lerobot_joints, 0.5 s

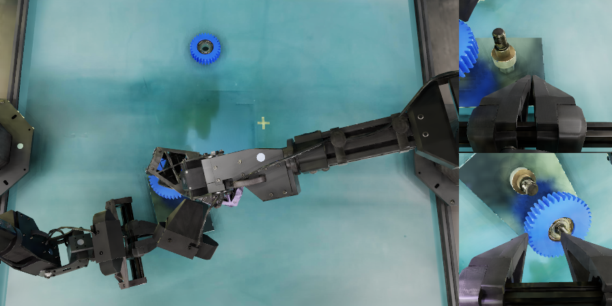R joints 9 31 -11 -10 55 -56, -61 69 87, 11 28 -95, 32 90 30, 35. L joints -47 22 48 -69 -56 20, -155 102 37, 20 -87 -45, -97 -24 2, 0. Camera -173 11 805, 22 -3 -98, 1 -100 3
{"right_j1.pos": 9.5, "right_j2.pos": 30.6, "right_j3.pos": -10.7, "right_j4.pos": -10.4, "right_j5.pos": 54.8, "right_j6.pos": -55.9, "right_grip.pos": 55, "left_j1.pos": -46.6, "left_j2.pos": 22.3, "left_j3.pos": 47.8, "left_j4.pos": -69.5, "left_j5.pos": -56.1, "left_j6.pos": 19.5, "left_grip.pos": 0}

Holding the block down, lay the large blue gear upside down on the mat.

{"right_j1.pos": 9.7, "right_j2.pos": 29.7, "right_j3.pos": -6.5, "right_j4.pos": -11.0, "right_j5.pos": 51.3, "right_j6.pos": -55.1, "right_grip.pos": 54, "left_j1.pos": -46.5, "left_j2.pos": 22.9, "left_j3.pos": 48.0, "left_j4.pos": -68.9, "left_j5.pos": -55.9, "left_j6.pos": 19.1, "left_grip.pos": 0}
